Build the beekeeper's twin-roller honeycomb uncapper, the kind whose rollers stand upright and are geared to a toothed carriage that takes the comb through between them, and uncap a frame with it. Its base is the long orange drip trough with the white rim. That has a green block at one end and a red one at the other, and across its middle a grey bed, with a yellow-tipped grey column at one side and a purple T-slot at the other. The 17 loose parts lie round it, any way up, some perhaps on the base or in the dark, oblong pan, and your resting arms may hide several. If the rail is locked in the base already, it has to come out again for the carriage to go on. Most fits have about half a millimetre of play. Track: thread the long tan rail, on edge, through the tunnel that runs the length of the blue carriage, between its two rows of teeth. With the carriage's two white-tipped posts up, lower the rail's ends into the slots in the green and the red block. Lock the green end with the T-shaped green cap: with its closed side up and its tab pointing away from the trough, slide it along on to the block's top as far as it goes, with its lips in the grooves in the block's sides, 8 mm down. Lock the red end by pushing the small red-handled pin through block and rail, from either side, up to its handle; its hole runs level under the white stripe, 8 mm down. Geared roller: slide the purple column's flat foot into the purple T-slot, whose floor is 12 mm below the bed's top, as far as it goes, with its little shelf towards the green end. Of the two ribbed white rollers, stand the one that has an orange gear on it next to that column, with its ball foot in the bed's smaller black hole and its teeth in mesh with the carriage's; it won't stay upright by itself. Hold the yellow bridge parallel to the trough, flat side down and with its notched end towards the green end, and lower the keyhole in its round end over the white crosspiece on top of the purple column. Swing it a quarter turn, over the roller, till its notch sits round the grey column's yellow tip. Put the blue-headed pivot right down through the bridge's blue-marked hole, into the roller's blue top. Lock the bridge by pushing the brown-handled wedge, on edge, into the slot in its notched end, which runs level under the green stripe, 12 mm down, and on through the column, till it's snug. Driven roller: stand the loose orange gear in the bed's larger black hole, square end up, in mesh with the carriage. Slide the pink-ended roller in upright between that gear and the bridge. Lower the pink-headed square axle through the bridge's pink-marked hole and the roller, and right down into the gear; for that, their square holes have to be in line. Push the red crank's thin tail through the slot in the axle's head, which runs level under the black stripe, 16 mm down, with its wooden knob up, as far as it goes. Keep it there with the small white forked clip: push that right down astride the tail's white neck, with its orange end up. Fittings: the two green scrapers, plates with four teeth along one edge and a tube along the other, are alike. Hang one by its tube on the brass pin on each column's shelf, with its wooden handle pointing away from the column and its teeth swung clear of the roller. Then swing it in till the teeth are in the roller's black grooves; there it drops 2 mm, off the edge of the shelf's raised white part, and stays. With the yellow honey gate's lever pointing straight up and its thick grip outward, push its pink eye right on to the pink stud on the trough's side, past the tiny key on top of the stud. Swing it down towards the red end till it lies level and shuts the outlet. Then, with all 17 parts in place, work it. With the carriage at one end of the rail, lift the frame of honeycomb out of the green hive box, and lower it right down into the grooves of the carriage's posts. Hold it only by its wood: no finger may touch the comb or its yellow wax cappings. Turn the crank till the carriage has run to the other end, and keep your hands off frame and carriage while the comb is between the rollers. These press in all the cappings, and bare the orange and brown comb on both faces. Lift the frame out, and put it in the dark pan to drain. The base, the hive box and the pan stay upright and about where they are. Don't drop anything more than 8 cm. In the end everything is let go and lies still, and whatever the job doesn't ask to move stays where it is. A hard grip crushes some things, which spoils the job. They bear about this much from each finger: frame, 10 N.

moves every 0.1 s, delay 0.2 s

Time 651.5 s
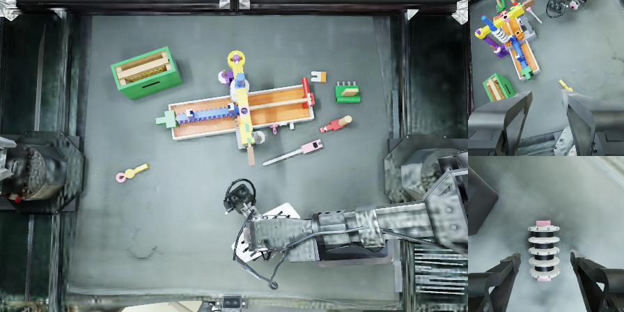C586 R524669214517597481419502441063 L417596255569572504525471592031

R503507500 L511499495501503502500
R503507500 L511499495501504502500
R503505500 L511499494501505502500
R502505500 L511499495501504502500
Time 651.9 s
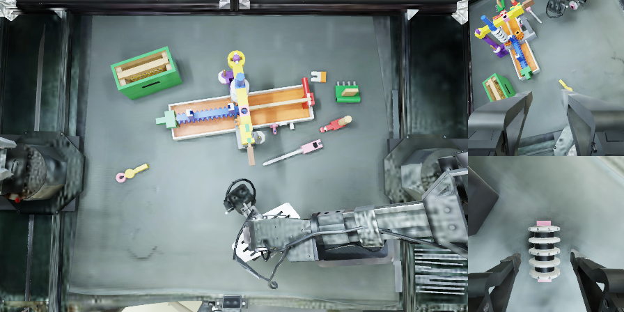C586 R524669214518597481419503441063 L417596255569572504525471592031

R502505500 L511499496501503502500
R503505500 L511499495501504501500
R502504500 L511499494501504502500
R502504500 L511499494501504502500
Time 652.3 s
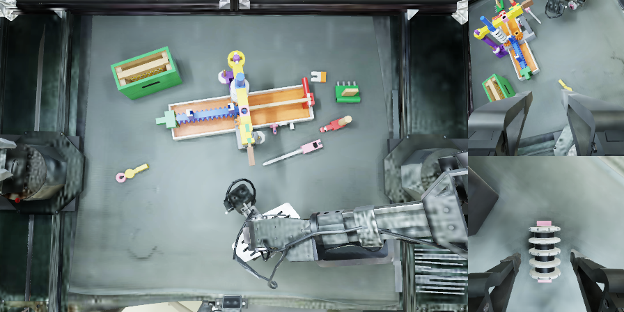C586 R524669214518597481420503441063 L417597256569572505524471593031

R502504500 L511499494501505502500
R502504500 L511499494502505502500
R502504500 L511499496502504502500
R502504500 L511499495501504501500
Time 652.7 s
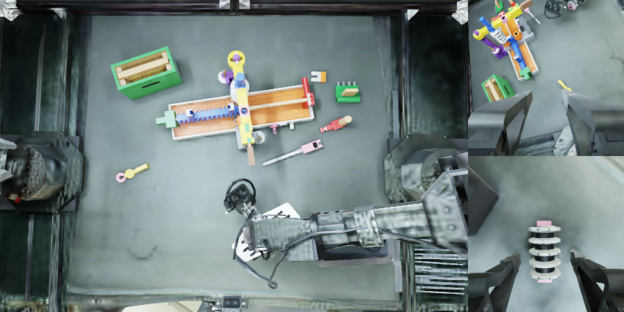C586 R524670214518597481420503441063 L417597256569572504524471592031

R502504500 L511499494501504502500
R502504500 L511499495501504502500
R502504500 L511499495501504502500
R503505500 L511499494501504502500
R503505500 L511499495501504502500
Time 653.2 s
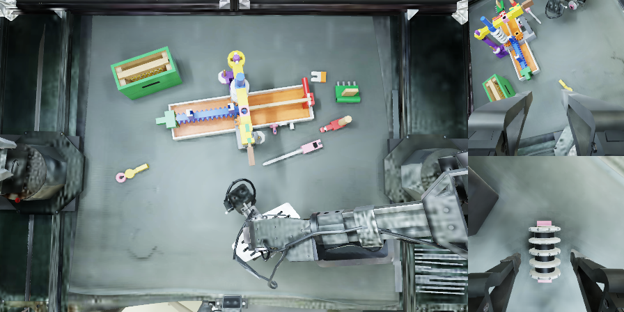C586 R524670214518597481420503441063 L417596255569572504525471592031

R503505500 L511499495501504502500
R502504500 L511499495501504502500
R502504500 L511499495502504502500
R502505500 L511499495501504501500
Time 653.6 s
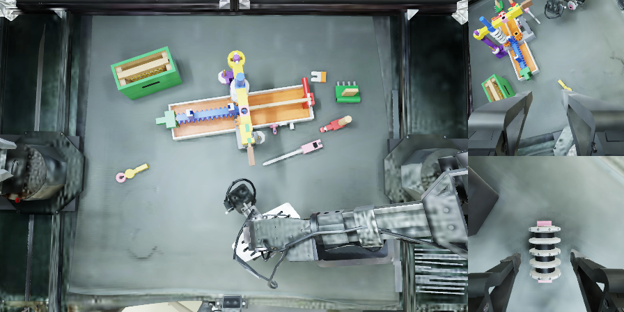C586 R524670214518597481419503441063 L417597255569572504525471593031

R502504500 L511499494501505502500
R502504500 L511499495501504502500
R502504500 L511499496501503502500
R502504500 L511499495501504501500
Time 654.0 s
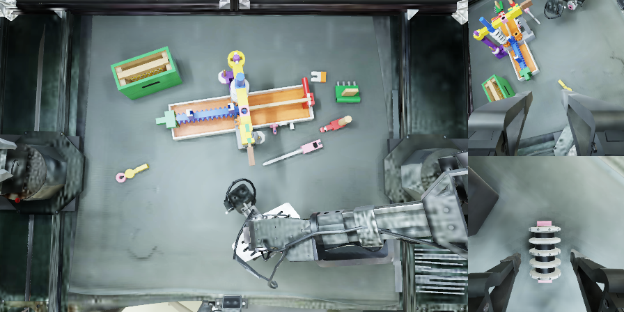C586 R524670214518597481419503441063 L417597255569572504525471592031

R502504500 L511499495502504501500
R502504500 L511499494501504502500
R501502500 L511499493501505502500
R501501500 L511500494501504502500
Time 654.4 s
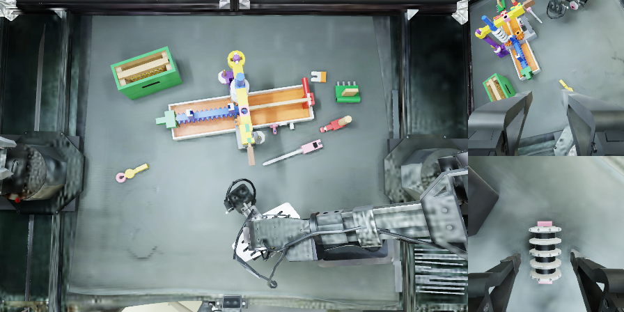C586 R525670214518596481420504441063 L417596256569572504524471592031

L511499495501504502500
L511499495501504502500
L511499496501504502500
L511499495501504502500
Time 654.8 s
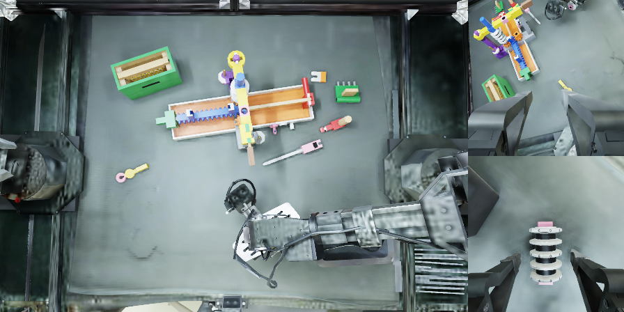C586 R525670214519596481420504440063 L417596255569572504525471592031

L511499496501503501500
L512499495501504502500
L511499494501505502500
L511499494501504502500
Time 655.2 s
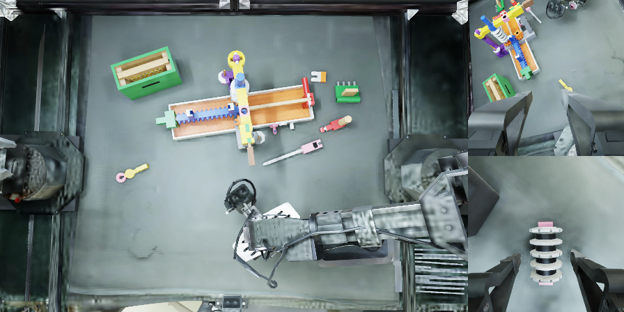C586 R525670214519596481420504440063 L417596256569572504524471592031

L511499495501504502500
L511499494501504502500
L511499495501504502500
L511499494502505502500
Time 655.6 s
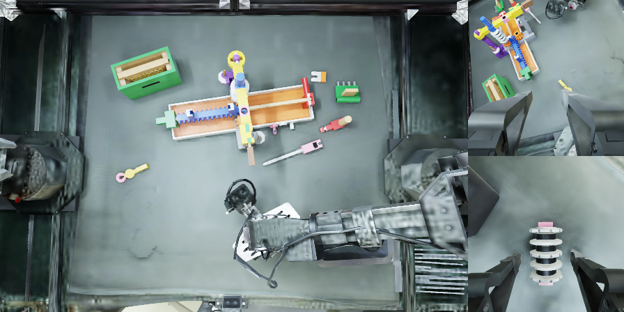C586 R525670214519596481420504440063 L417596256569572505524471593031

L511499494501504502500
L511499494501504502500
R500501500500501500460 L511499494501504502500
R500501500500501500460 L511500495502504502500
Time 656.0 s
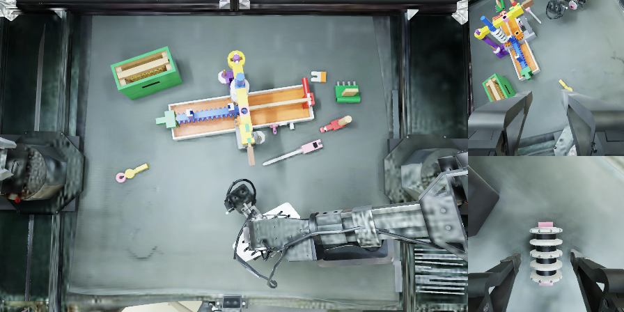C586 R525671214519596481420504440063 L417596256569572505524471593031

R500500500500500500460 L511499494501505502500
R500500500500500500460 L511499493501505502500
R500500500500501500460 L511499495501503502500
R500500500500501500460 L511499495501504502500
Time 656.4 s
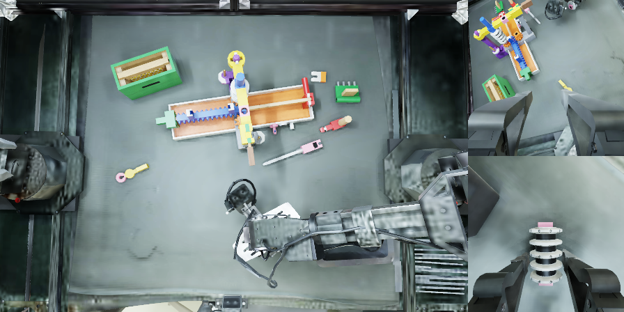C586 R525671214519596481420504440041 L417597255569572504525471592031

L511499494501505502500
L511499495501504502500
L511499496501503502500
L512499495501504501500
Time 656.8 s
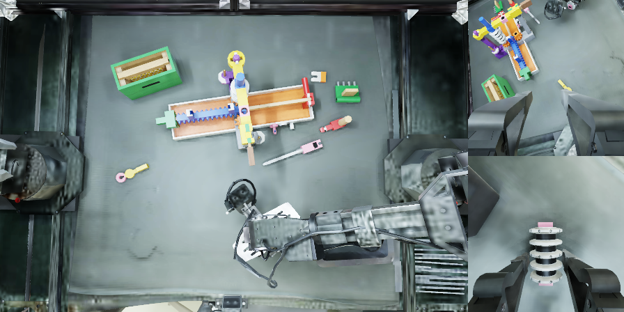C586 R525671214519596481420504440041 L417597255569572504525471592031

L512499495502504501500
L511499495501504502500
L511500493501505502500
L511500494501504502500
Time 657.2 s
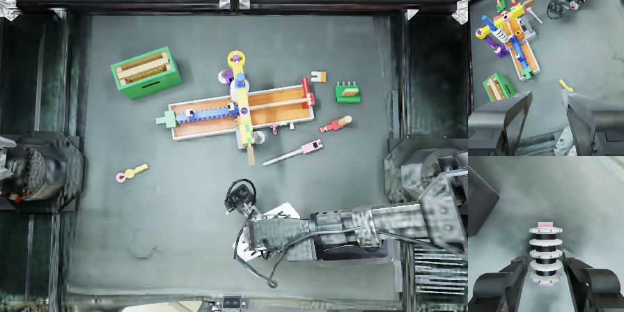C586 R525671214519596481420504440041 L417596255569572504525471592031

L511499495501504502500
L511499495501504502500
L511499495501504502500
L511500496502504502500
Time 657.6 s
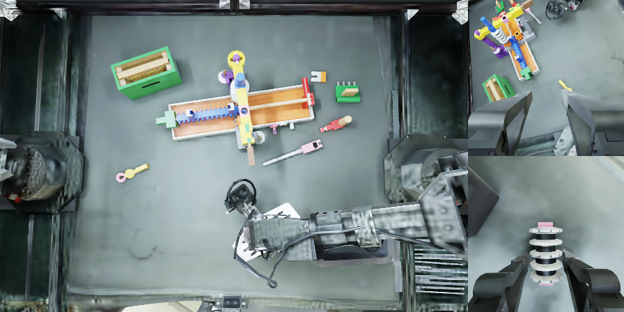C586 R525671214519596481420504441041 L417596255569572504525471592031

L511500495502504502500
L511499494501504502500
L511499493501505502500
L511499494501504502500
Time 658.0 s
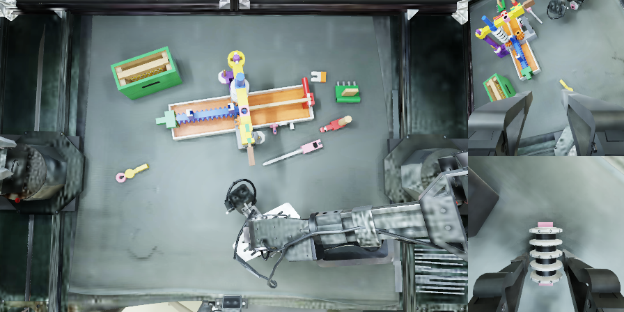C586 R525671214519596481420504441041 L417596256569572504524471592031

L511499495501504502500
L511499495501504502500
L511499496501503502500
L511500495501504502500
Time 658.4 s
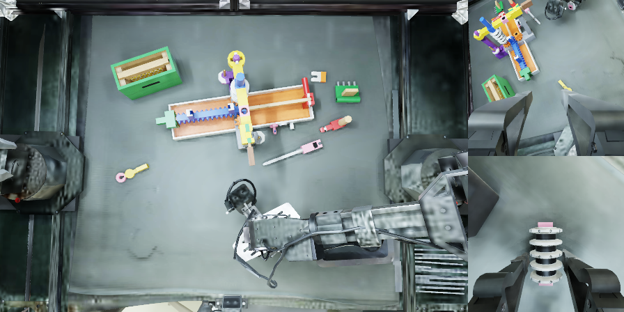C586 R525671214519596481420504441041 L417596255569572504525471592031

L511500494501504502500
L511499495501504502500
L511499495502504502500
L511499495501504502500
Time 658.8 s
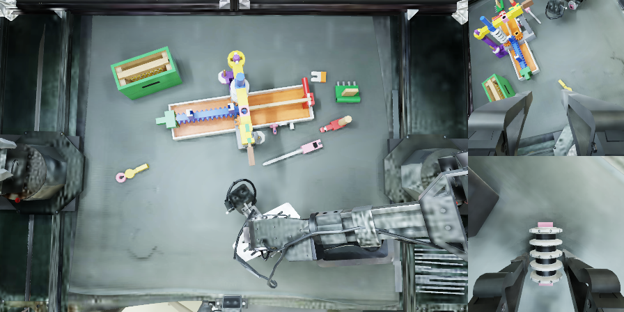C586 R525671214519596481420504441041 L417596256569572504524471593031

L511499494501505502500
L511499495501504502500
L511499496501503502500
L512499495501504501500
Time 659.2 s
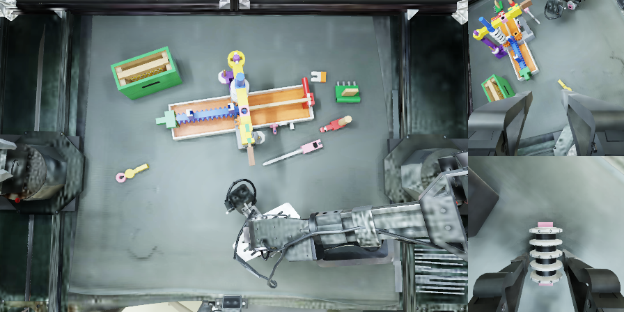C586 R525671214519596481420504441041 L417597256569572504525471592031

L512499494502505502500
L511499494501504502500
L511500494501505502500
L511499494501504502500
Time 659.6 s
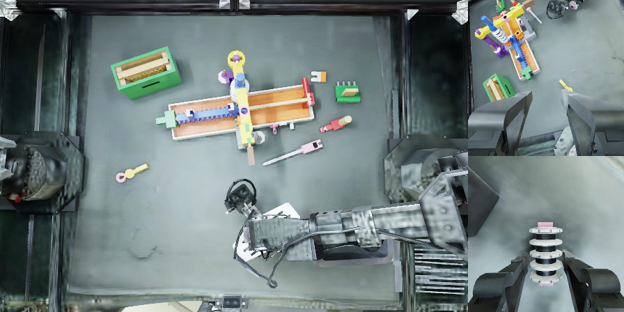C586 R525671214519596481420504441041 L417596256569572505524471592031

L511499496501503502500
L511499495501504502500
L511499494501504502500
R500484500 L511499495501504502500
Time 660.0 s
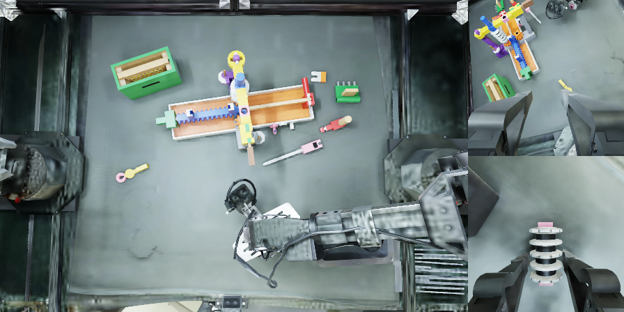C586 R525671214519596481420504441041 L417597255569572504525471592031

R500469500 L511499495502504502500
R497448503497497504490 L511499495502504501500
R492434505493494508490 L511499494501505502500
R494439510489491509490 L511499493501505502500
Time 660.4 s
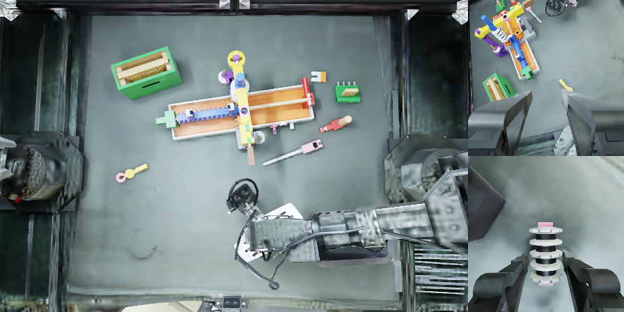C586 R527664214521596481420505440041 L417596256569572505524471593031

R496449516486489510490 L511500496501503502500
R499461518485488510490 L511499495501504502500
R502468518485488510490 L512499495502504501500
R504475516486488510490 L512499495501504502500
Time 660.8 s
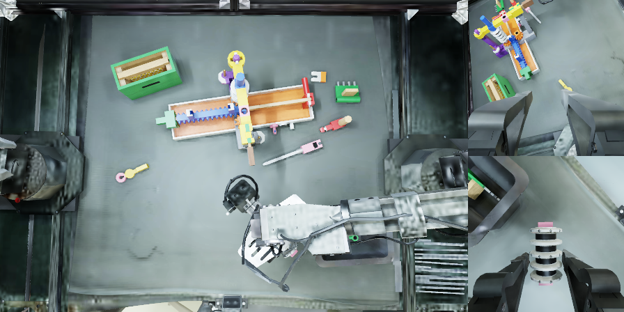C586 R526648219514594469430487430041 L417597255569572504525471592031

R504479515486487511490 L511499494501505502500
R504481514486488512490 L511500495501504502500
R504482514486489513490 L511499496501503502500
R503484514486490514490 L512499495501504501500
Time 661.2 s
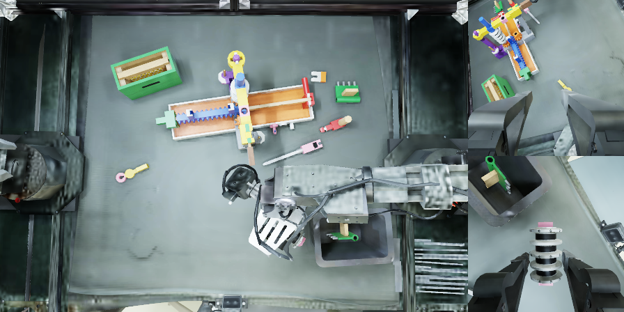C586 R528642225510589455445467423041 L417597255569572504525471592031

R502486514487490515490 L512499495501504502500
R501486513488491516490 L511499494501504502500
R501487512488491516490 L511500495501504502500
R500488513488492518490 L511500494501505502500
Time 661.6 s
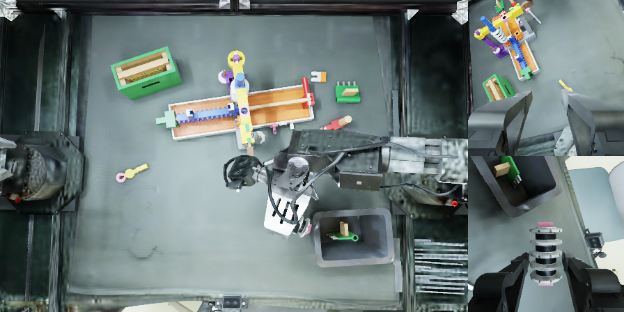C586 R529639230503582443463448423041 L417596256569572505524471593031

R500489513489493518490 L511499495501504502500
R499490513490494519490 L511499496501503502500
R497490513491494520490 L511499495502504502500
R497491514492495521490 L511499495501504502500
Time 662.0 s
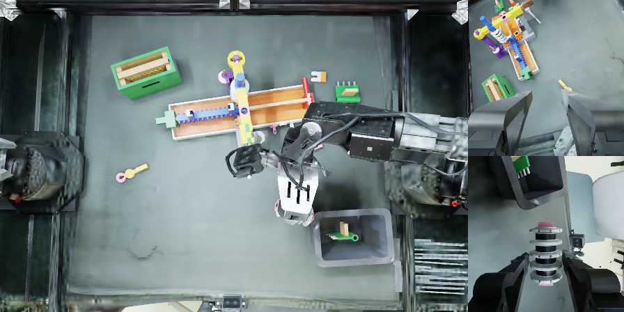C586 R529638235493573432484432428041 L417596256569572504524471593031

R496491514492496521490 L511500493501505502500
R495492516494498522490 L511500495501504502500
R495493516494499522490 L511499496502504502500
R494493517496500522490 L511499495501504502500
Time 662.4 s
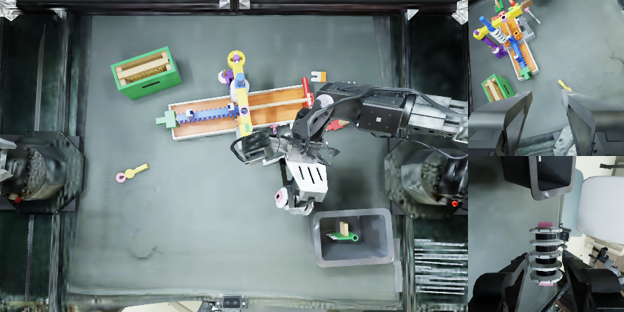C586 R528638240481564426507425434041 L417597255569572504525471592031

R494493518497501523490 L511500495501504502500
R494493519498501523490 L511499495501504502500
R493493519499502523490 L512499496501504501500
R493495520500504522490 L512499496502504502500
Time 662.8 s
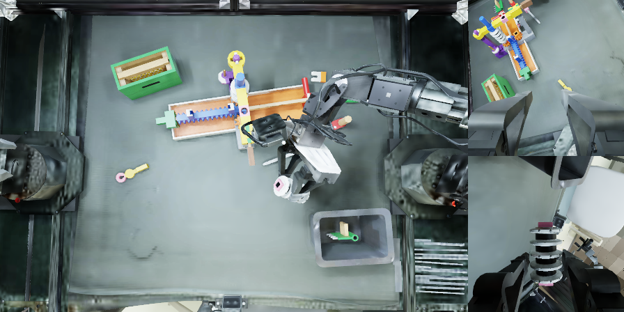C586 R526637246465554424527428436041 L417597255569572504525471592031

R493495521501504522490 L511499496501503502500
R493496523502505522490 L511500495501504502500
R494497524503506522490 L511500494501504502500
R494499526504508520490 L511499495501504502500
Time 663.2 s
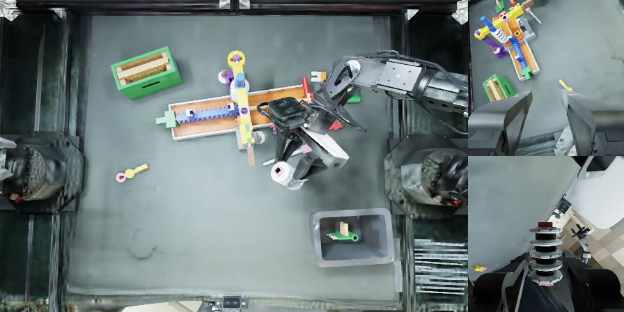C586 R523637253450545426544440433041 L417596256569572504525471592031

R494501527505509519490 L511499494501504502500
R494503529506509519490 L511499495501504502500
R495504530507510518490 L511499494501504502500
R496506532508511516490 L511499495501504502500
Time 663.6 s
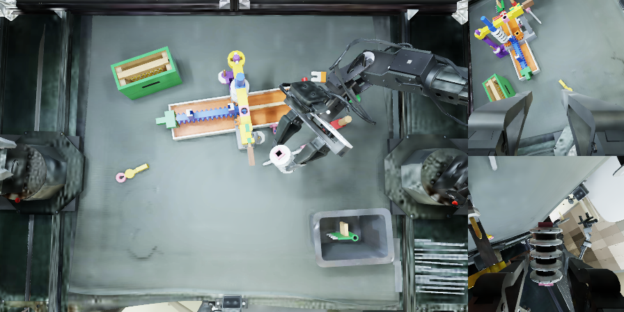C586 R521638262434536435551458425041 L417596256569572505524471593031

R497507532509512515490 L511500494502505502500
R497510533510513514490 L511500494502505502500
R498512534510513513490 L511499494501505502500
R498516536511514511490 L511500494501504502500
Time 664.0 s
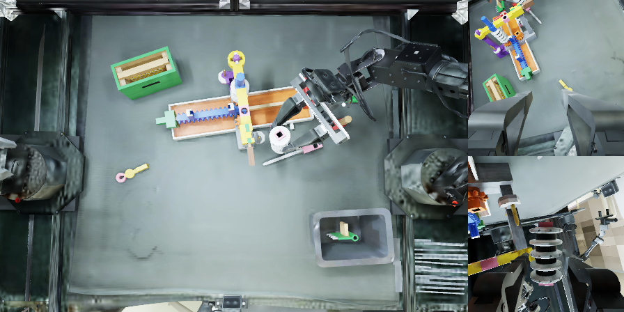C586 R519640272420530448547478414041 L417596256569572505524470592031

R498518535511514509490 L511500496501503502500
R498514524506511505490 L511499495501504502500
R493513516503508502490 L511499494501504502500
R490514511502506501490 L511500495501504502500
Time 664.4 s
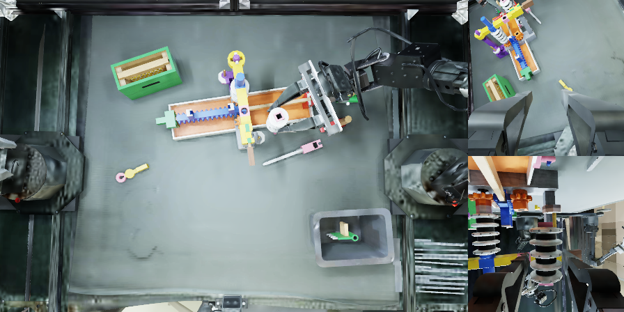C586 R519646283410527465535496407041 L417596255569572504525471592031

R489514509502505500490 L511500495501504502500
R488511506501503501490 L511499495501504502500
R491506504 L511499496501503502500
R490501503 L511500495502504502500
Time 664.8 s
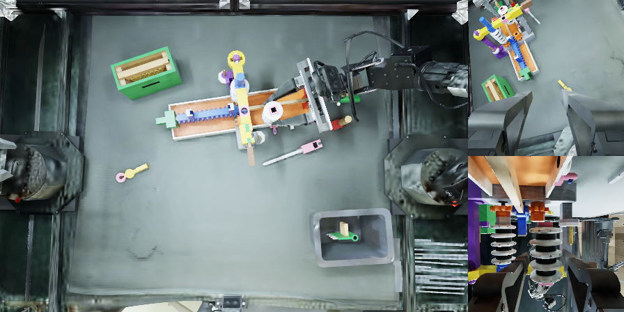C586 R516651287408528472529498404041 L417596255569572504525471592031

R489497502 L511500495502504502500
R488497501 L511499493501505502500
R487497500 L511499494501504502500
R490497501 L511500495501504502500
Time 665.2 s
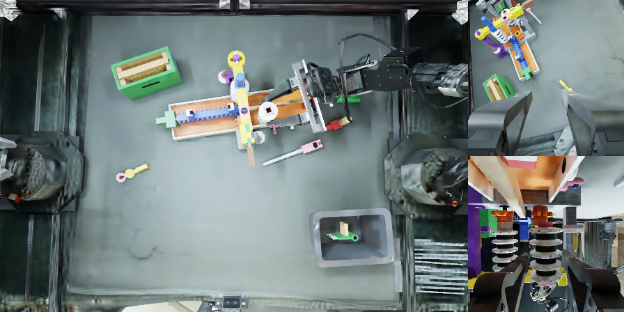C586 R514652287408528472528498404041 L418596255569572504525471592031

R491497501 L511500495502504502500
R491497501 L511499496501503502500
R492497501 L511499495501504502500
R494496501 L511499494501504502500
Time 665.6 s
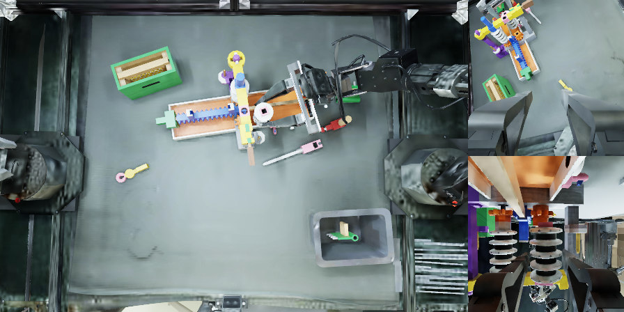C586 R512652287408528472528498404041 L417596256569572504524471592031

R495496502 L511500495501504502500
R496496503 L511500494501504502500
R496497502 L511499495501504502500
R496497501 L511500495501504502500
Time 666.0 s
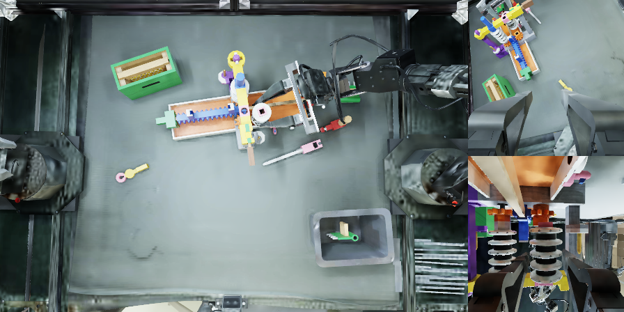C586 R511652286408528472529499404041 L417596255569572504525471592031

R496497502 L511500495502504502500
R496496501 L511499496502504502500
R496496501 L511500494501505502500
R496496501 L511500494501504502500
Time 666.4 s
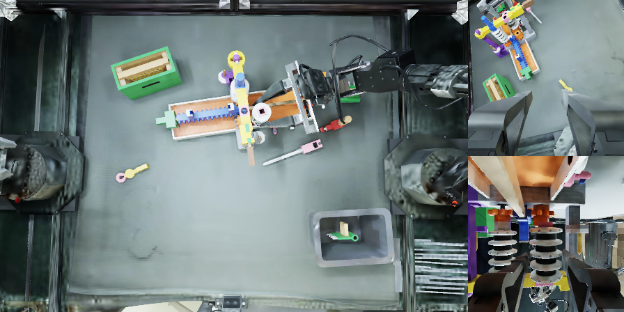C586 R511652286408528472528498404041 L417596256569572504525470592031

R496497501 L511499496501503502500
R496496501 L511499495501504502500
R497498501 L511500494501504502500
R497497501 L511500495501504502500
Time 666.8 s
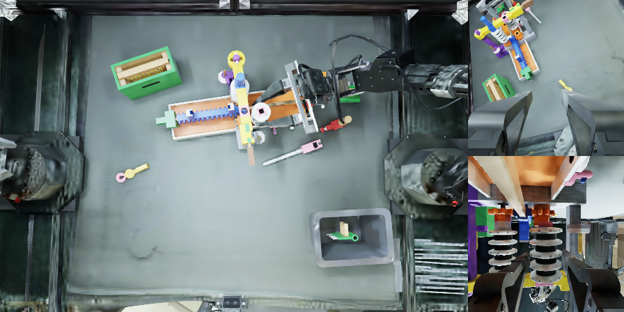C586 R511652287408528472528499404041 L417596256569572504525471592031

R498497501 L511499495501504502500
R498497501 L511500494501504502500
R498497501 L511500495501504502500
R498497501 L511499495502504502500
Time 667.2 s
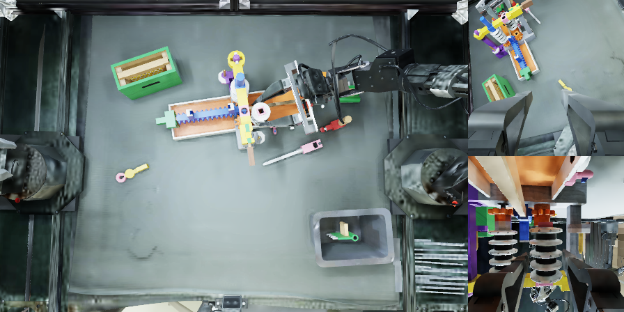C586 R511652287408528472528499404041 L417596256569572504524471593031

R498497501 L511499495501504502500
R498498501 L511500493501505502500
R498498501 L511500495501504502500
R498497501 L511499495502504502500
